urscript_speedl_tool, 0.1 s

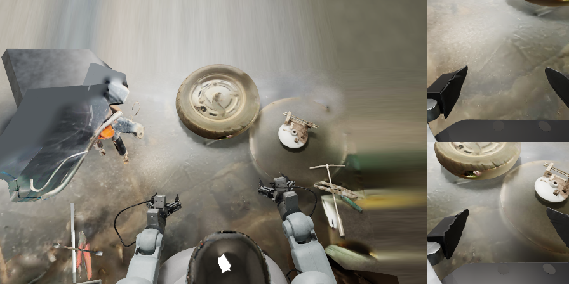R 241 1333 376, -17 61 78, 98 0 21, 92. L -204 1463 331, 8 66 75, 100 -5 -6, 92. Camera 1612, 0 93 37, 100 0 0

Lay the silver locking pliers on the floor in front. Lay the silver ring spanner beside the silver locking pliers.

speedl(in_tool([0.017, 0.130, 0.034, 0.08, -0.22, -0.05]), a=5) # right
rq_move(0) # right
speedl(in_tool([-0.007, -0.114, -0.068, 0.22, -0.31, -0.30]), a=5) # left
rq_move(0) # left
